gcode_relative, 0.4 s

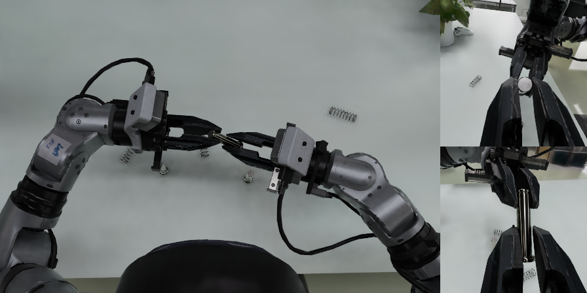R 238 -10 186, 30 94 -13, 95 -29 9, 12. L 244 17 205, -7 -100 -5, -99 7 12, 12. Camera 99 7 718, 24 0 -97, 0 -100 0

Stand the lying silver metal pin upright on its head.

T1 G91 G1 X-0.5 Y2.2 Z-3.3 A14.6 B-2.7 C0.2 S0.0
T2 G91 G1 X-0.5 Y-4.0 Z2.8 A14.8 B-2.7 C-0.4 S0.0
